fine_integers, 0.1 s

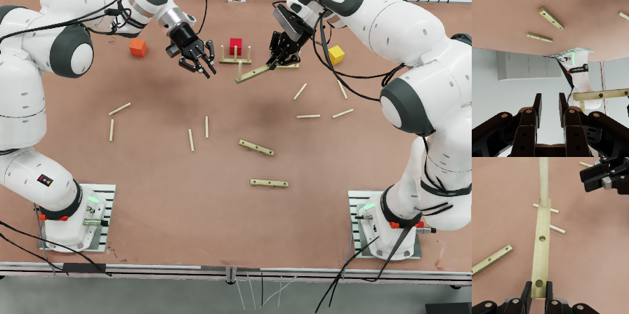R 428 -119 245, -30 54 -79, 87 49 0, 17. L 399 82 234, -71 -61 -34, 63 -77 7, 24. Camera -315 0 1169, 40 -1 -91, 2 -100 2
42841,-11909,24478,-12808,-21841,-4487,1712,39897,8175,23390,21517,7052,-14621,2363

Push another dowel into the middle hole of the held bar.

42646,-11819,24355,-12821,-21832,-4476,12,37489,9091,20937,24087,6033,-11941,2901
